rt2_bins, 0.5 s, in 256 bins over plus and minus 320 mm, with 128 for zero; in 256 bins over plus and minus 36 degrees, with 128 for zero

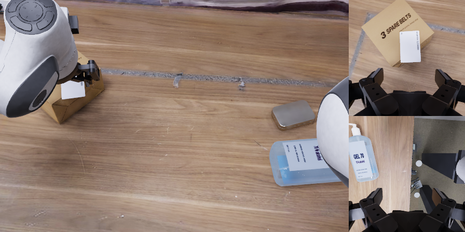R 327 -246 310, -3 0 -100, -100 -2 3, 85. L 579 275 177, 36 13 -92, 21 -98 -6, 85. Camera 21 -5 889, 57 5 -82, 9 -100 0

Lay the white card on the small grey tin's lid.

0 128 128 128 128 128 128 0 133 129 123 128 128 129 0
